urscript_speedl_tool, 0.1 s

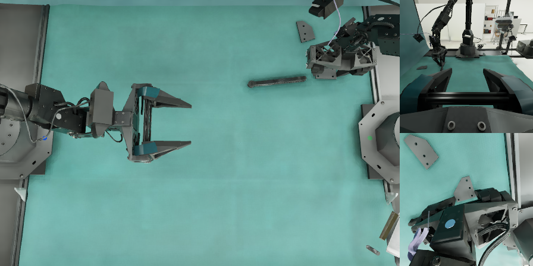R 323 773 327, 0 100 1, 100 0 -5, 54. L -31 606 149, 100 0 -2, -2 0 -100, 65. Camera 786, 0 98 21, 100 0 0

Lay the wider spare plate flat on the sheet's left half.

speedl(in_tool([-0.048, -0.081, -0.179, 0.36, 0.30, -0.15]), a=5) # right
rq_move(204) # right
speedl(in_tool([0.000, 0.000, 0.000, 0.00, 0.00, 0.00]), a=5) # left
rq_move(0) # left
